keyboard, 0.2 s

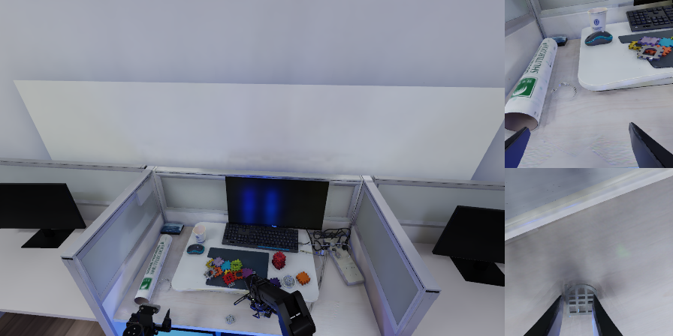R 49 1108 604, 11 97 20, 88 0 -48, 27. L -391 1003 552, 7 27 96, 99 7 -9, 87. Camera 1121, 0 50 86, 100 0 0

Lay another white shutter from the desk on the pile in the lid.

R> a1 r3 x7
